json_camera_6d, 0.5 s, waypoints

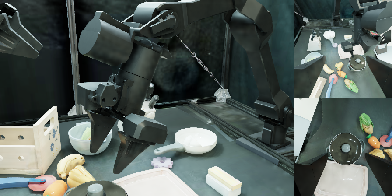R -68 98 493, -35 94 4, -58 -25 77, 79. L -193 -84 496, 76 52 38, 26 29 -92, 86. Camera 382, 0 -95 -30
{"right": {"position": [-0.068, 0.098, 0.493], "rotation": [-0.735, -0.246, -0.632, -0.583, -0.248, 0.774], "gripper": 0.079}, "left": {"position": [-0.193, -0.084, 0.496], "rotation": [0.589, -0.804, -0.085, 0.263, 0.290, -0.920], "gripper": 0.086}}

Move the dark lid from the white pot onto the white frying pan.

{"right": {"position": [-0.088, 0.151, 0.496], "rotation": [-0.738, -0.251, -0.626, -0.577, -0.247, 0.779], "gripper": 0.050}, "left": {"position": [-0.193, -0.084, 0.496], "rotation": [0.589, -0.804, -0.085, 0.263, 0.290, -0.920], "gripper": 0.086}}
